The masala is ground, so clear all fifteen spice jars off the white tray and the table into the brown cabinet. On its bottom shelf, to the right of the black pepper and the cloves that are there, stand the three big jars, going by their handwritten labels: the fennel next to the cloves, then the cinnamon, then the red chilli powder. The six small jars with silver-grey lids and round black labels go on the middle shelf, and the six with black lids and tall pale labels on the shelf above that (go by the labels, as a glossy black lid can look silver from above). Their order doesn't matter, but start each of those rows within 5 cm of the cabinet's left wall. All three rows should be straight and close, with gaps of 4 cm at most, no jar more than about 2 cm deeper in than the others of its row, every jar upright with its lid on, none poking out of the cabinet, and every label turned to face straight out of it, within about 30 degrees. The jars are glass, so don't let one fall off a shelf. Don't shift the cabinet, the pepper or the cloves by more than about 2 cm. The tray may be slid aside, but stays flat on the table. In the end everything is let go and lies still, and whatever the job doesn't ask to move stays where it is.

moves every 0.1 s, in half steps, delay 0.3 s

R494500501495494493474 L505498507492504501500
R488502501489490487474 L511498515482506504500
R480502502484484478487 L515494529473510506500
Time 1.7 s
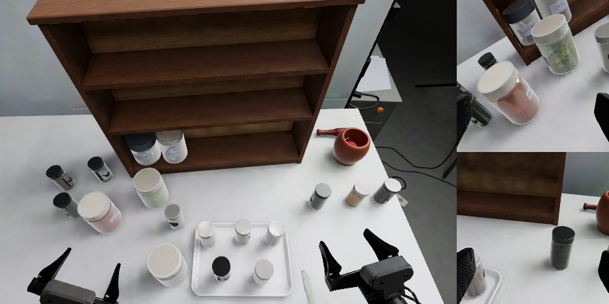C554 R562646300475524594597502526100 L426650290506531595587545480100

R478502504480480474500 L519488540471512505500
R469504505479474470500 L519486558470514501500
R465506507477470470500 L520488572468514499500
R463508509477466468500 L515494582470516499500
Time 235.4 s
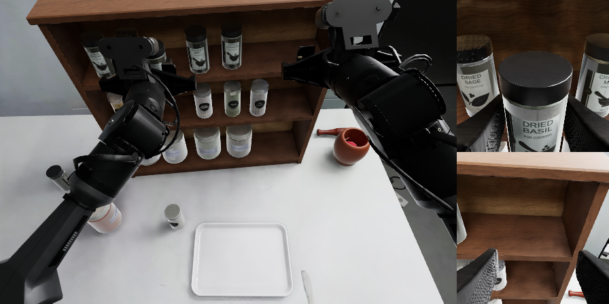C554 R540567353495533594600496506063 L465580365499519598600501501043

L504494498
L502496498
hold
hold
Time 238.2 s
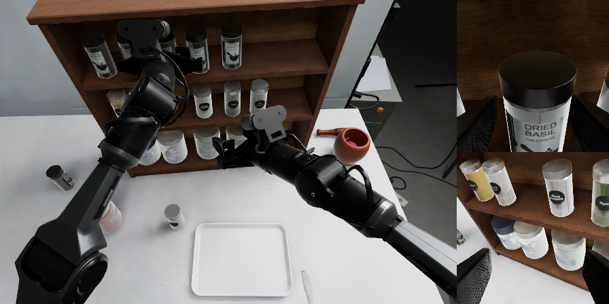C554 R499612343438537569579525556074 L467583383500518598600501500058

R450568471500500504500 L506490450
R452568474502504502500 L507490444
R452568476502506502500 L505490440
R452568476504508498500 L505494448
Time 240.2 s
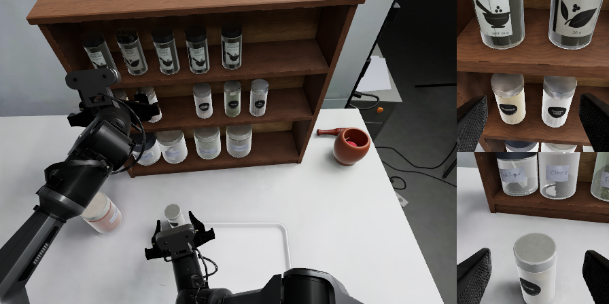C554 R464667319468529590595507531074 L442600360483540590598501518074

R500516496502506496500 L436564480476482494500
R500506498 L437564480476482494500
L436568480476482494500
R500500496 L435572482476480494500
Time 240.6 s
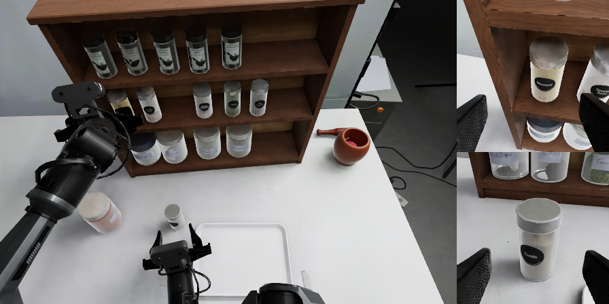C554 R463674315477529593597502524074 L431610357475549583596502527074

R500500496 L437574484475480492500
R500500496 L437576486475480492500
L437578488475480492500
L437578488475482490500
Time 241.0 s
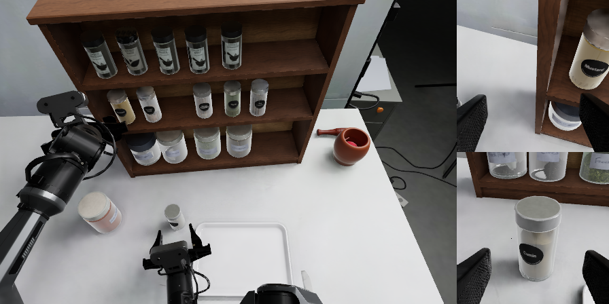C554 R463675315478528593597502523074 L420618355469558575593501537074

L439576491475482490500
L438574492477482488500
L438572494479480488500
L438566498481480488500
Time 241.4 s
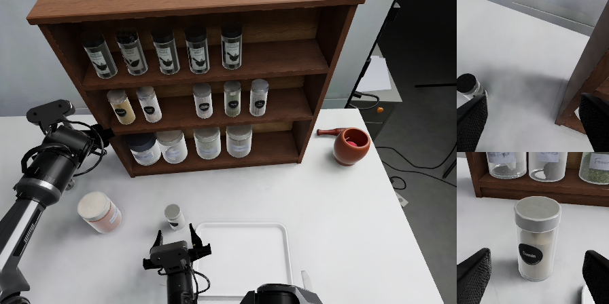C554 R463675315478528593597501523074 L408628353464567565588501548074

L440562501483482488500
L440560503485482487500
L440560503485484487500
L441560505487484487500
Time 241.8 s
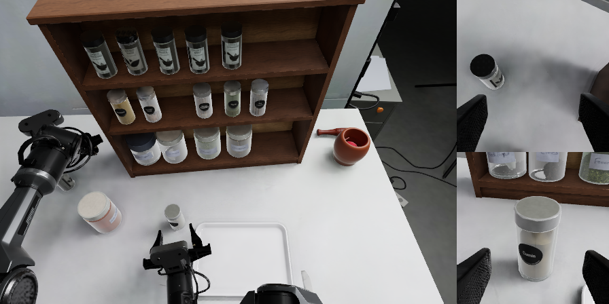C554 R463675315478528593597501523074 L399638353461574555583502556074

L441562505487484489500
L443562505489486489500
L447558505489488489500
L463542505493492491500
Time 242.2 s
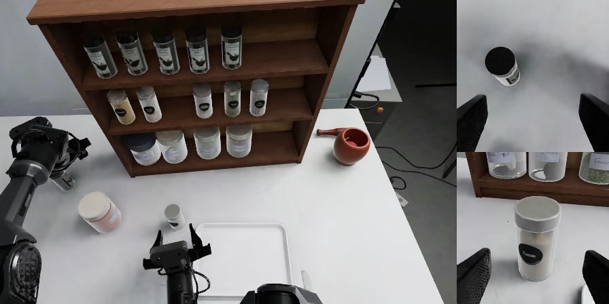C554 R463675315478528593597501523074 L387649353461581544576501565074

L471534507495494491500
L477532506497494494500
L477530506497494494500
L481528506499496494500
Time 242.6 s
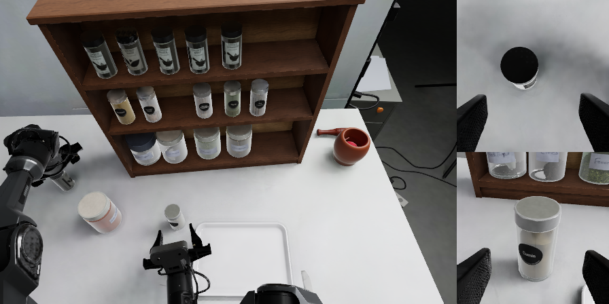C554 R463675315478528593597501523074 L378657353461584537571502570074

L489518507
L493514509
L493514509
L493516509498500498500
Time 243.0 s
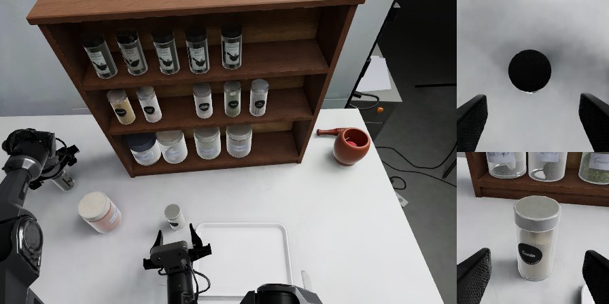C554 R463675315478528593597501523074 L374662354462586534569501573074

L493518509
L493518509
L493516507500498496500
L495510506
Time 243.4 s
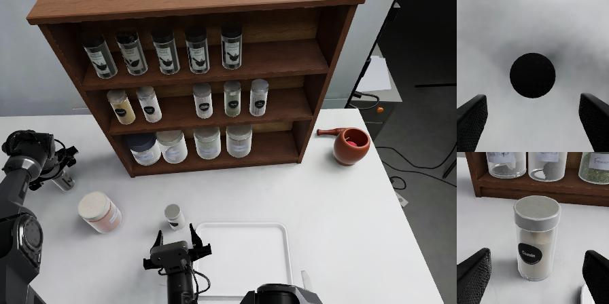C554 R463675315478528593597501523074 L373664354462586534568501573074

L497504506
L501502506
L501502506
L503502506
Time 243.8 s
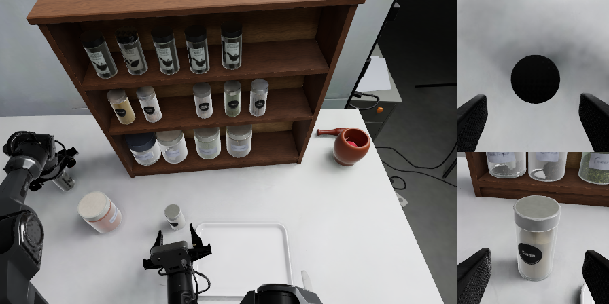C554 R463675315478528593597501523074 L371666354463587533568501573074

L501502506
L502502504
hold
hold
hold
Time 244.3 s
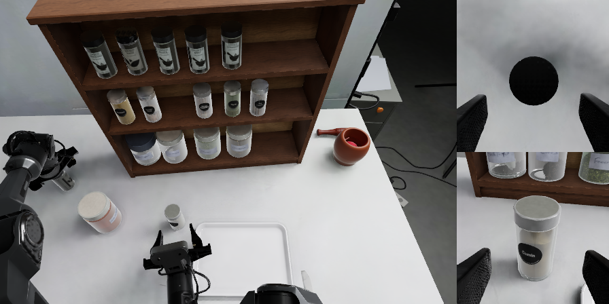C554 R463675315478528593597501523074 L371666355463587534568500574074

hold
R495508514 L491516507
R491516529 L485532513
R486524539 L480542516
R484526549 L480542516
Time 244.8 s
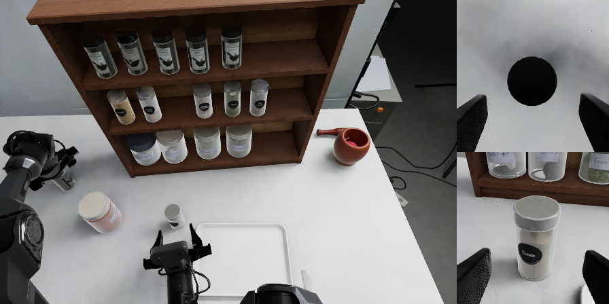C554 R463675315478528593597501523074 L371667355464587534568500574074

R482522547 L482532517
R480516540 L485526515
R481512532 L489520511500502502487
R483510529 L491516509500502502487
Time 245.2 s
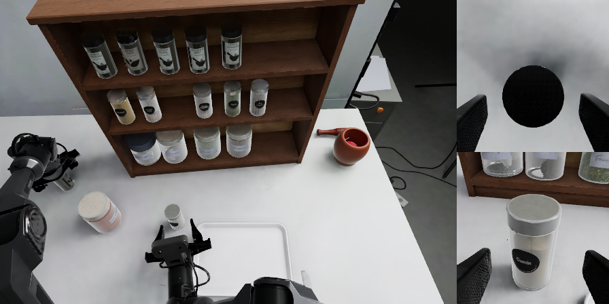C554 R463677320479528594598500522074 L369673357464587533568500574074

R484510525500496500486 L493508505500502502487
R486508523500496500486 L494502503500500502493
R486506517500496500487 L496500502500500504491
R487506511498496502494 L496498500500500502494
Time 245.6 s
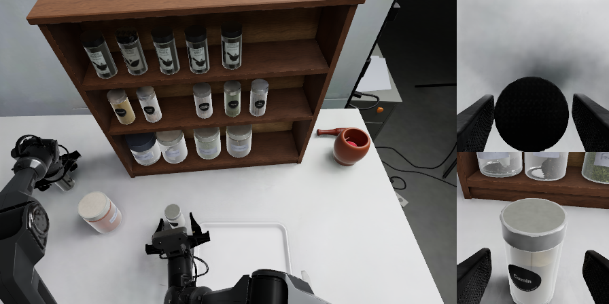C554 R462679325479528594598501522074 L367677359464587533568500574063

R489504507498498502492 L496498500500500502460
R490504505498498502494 L498498500500502502460
R490504505498498502460 L498498500500500502460
R491504505498498502460 L498498500500500502460
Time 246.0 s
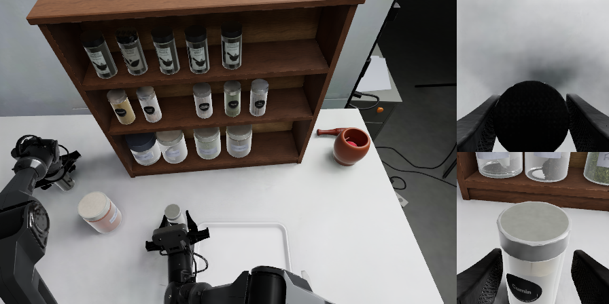C554 R461680327479528594598500522054 L367678360464587533568500573047

R493504505498498500460 L498482500500500502460
R496504504500498500460 L500466500
R498488502500498500460 L502462498
R498470500 L503460494
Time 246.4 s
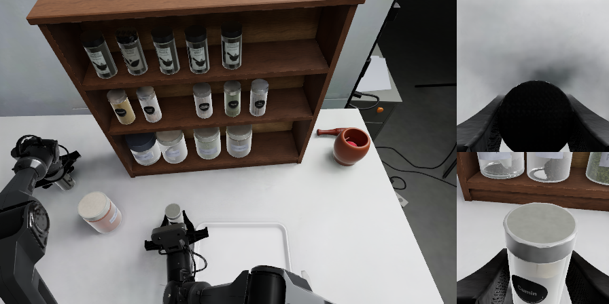C554 R460680328478528594597501522042 L367678360464587533568500573043

R500464502 L510466483500504500490
R500458504500498502490 L515470471498506498490
R498450518501490506490 L523478448496512498490
R497444532503482508490 L528486432494514497490
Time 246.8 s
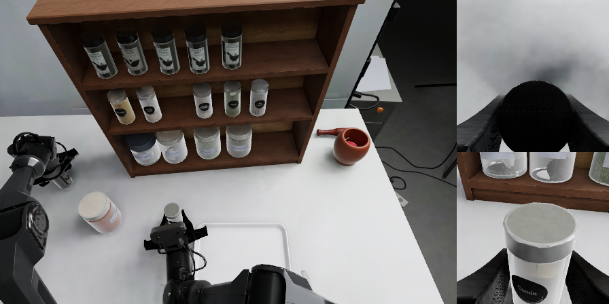C554 R460679328477528593597500524042 L366674360463587533568501573043

R494438544503474512490 L529490422494516497490
R492434547503468516490 L531492422496516498490
R492428545499460516490 L531492422498516498490
R494426544497456516490 L533494425498516500490
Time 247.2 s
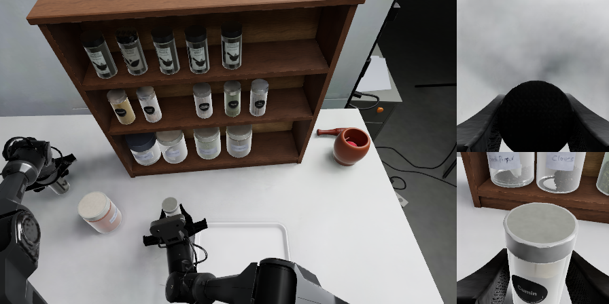C554 R459675331470529591595501531042 L369671351465588533573503569043

R499420538493456511490 L535494425500516500490
R503418534493456509490 L537494425500516500490
R509414529491460505490 L539494425502516500490
R514410525492464503490 L541496427502516500490
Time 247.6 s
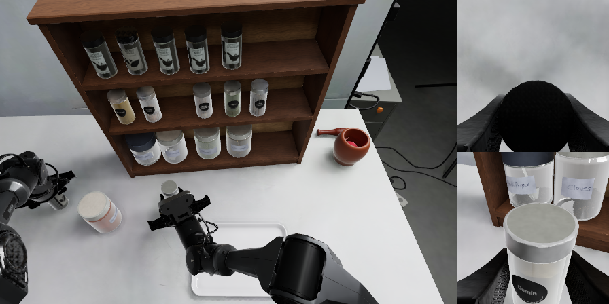C554 R458667340449529581586509550042 L373669338468589534579505561043

R518404524494472499490 L542496429504516500490
R518398526496478498490 L544496432504514500490
R508412519500488500490 L532496453504510498490
R508408521502494498490 L534498455504508498490
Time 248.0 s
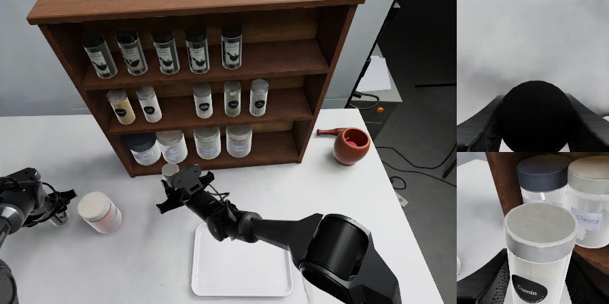C554 R460657346433534566573514567042 L379668326470588537584506553042

R508402523501498494490 L540498451504510498490
R508414519 L536500459502508498490
R512408521502508496490 L542502456502510498490
R510414519502512496490 L551504450504512498490
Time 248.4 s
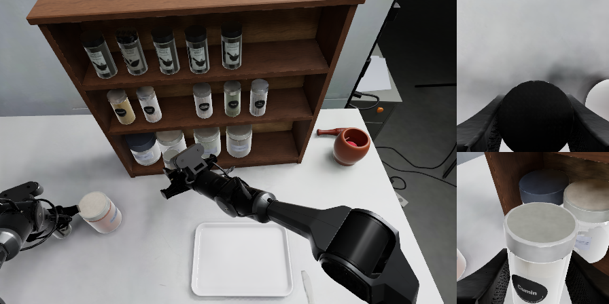C554 R462649349430539559568513572042 L384668318472588540587506548042

R509424517502514498490 L542504462504510498490
R512420519506526499490 L548508462502510496490
R514420519508532497490 L554508459503512494490
R516418520512540501490 L565516452503514492490
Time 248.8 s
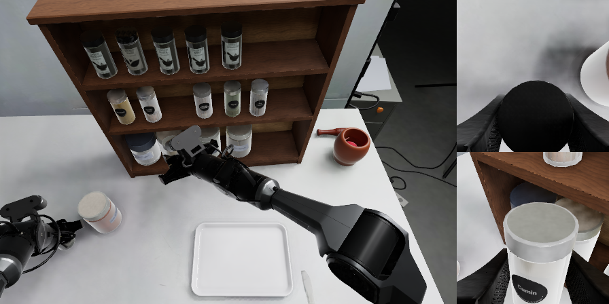C554 R464639354435546561571509569042 L390667309474587542590506544042

R517428518514538501490 L562522453503514492490
R511450511510528503490 L549520466501510494490
R511458511514530505490 L536520477501508494490
R511460511515530507490 L529518485501506494490
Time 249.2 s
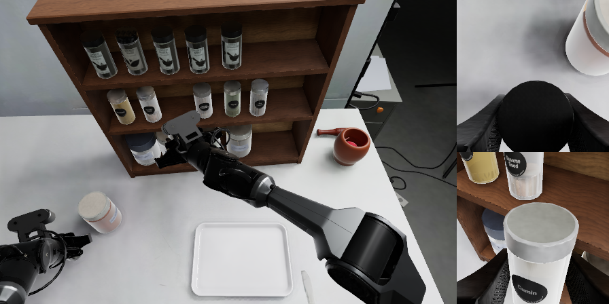C554 R467630358448546572582503557042 L396668303477587545592504539042

R509462509513526509490 L523516488500504496490
R505460507515522509490 L517520491
R504462504515518507490 L512522495
R504464504515516509490 L508522497
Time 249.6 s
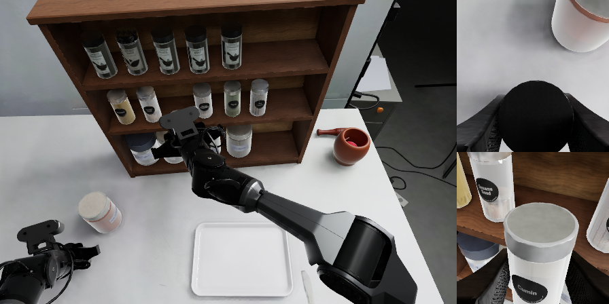C554 R470624362464540584592500539042 L403671298482587545594502534042

R502470500511512507490 L506520497
R500474500507508507490 L506522497
R498476502508506505490 L506524497
R496478502508504505490 L506526497
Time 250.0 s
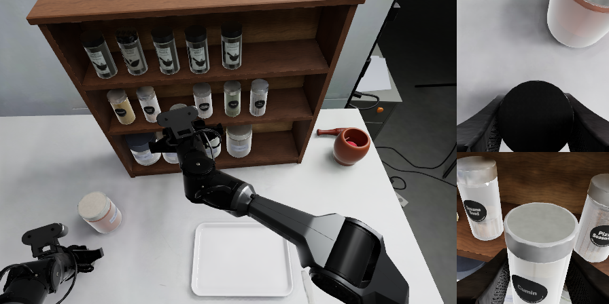C554 R471621363472533590595499530042 L404673298482587547594501533042

R496480502506502505490 L507524495
R496482498504500504490 L507518495
R496482496 L507512495
R497482494 L507510495
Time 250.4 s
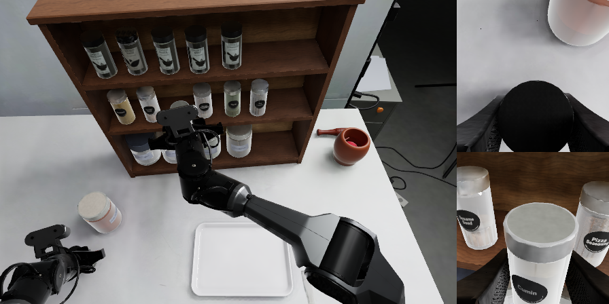C554 R471620365475530592596499526042 L404676298482587547594501533042

R495482493 L507510495
R495482493 L507510495
R496482496 L506508497
R498486496 L504504496
R500490496
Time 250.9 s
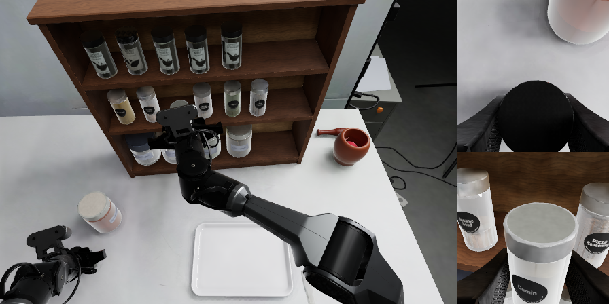C554 R471619365475529592596499526042 L404677298483587547594501533042

R500492498
R502492498
R502494498
R502494498
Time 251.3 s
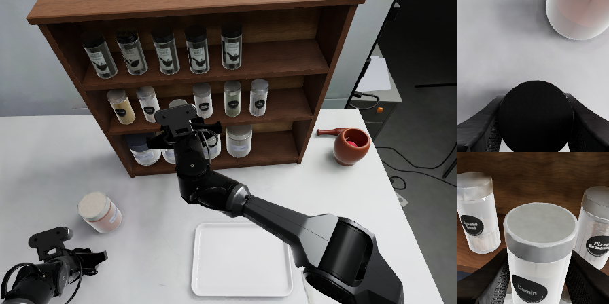C554 R470619365474529592596500527042 L405678298483587546594501533042

hold
hold
hold
hold
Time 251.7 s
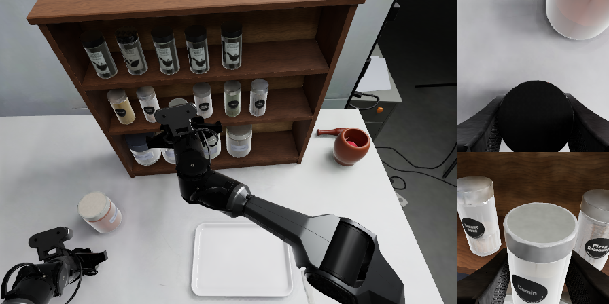C554 R471618364474528592596501527042 L405678297483587546594501533042

R497502516 L500500500500500500533
R493500532 L500498500500500500533
R486502539 L500498500500500500528
R488512547 L500498500500500500508
R490520547 L503484492
R490522547 L506470482
